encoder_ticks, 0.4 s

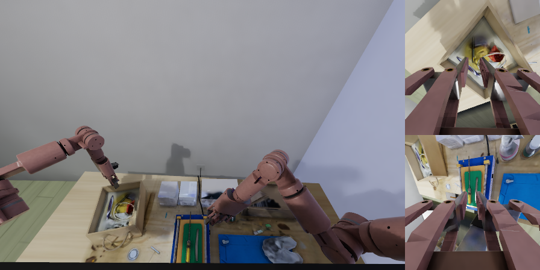R joints -69 100 72 -103 27 105 46, 316 -30 279, -1 42 -91, 0 -91 -42, 17. L joints -120 -65 125 -77 -43 85 -3, 524 444 200, -1 0 -100, -56 -83 0, 21. Torso joints 352. Base. Camera 57 -1 908, 77 0 -64, 0 -100 0
1265,3187,2864,875,2351,3238,2569,17,688,1311,3467,1173,1555,3020,2012,21,352,0,0,2048

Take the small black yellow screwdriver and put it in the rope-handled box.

1265,3187,2864,875,2351,3238,2569,16,685,1314,3465,1166,1553,3024,2010,22,352,0,0,2048
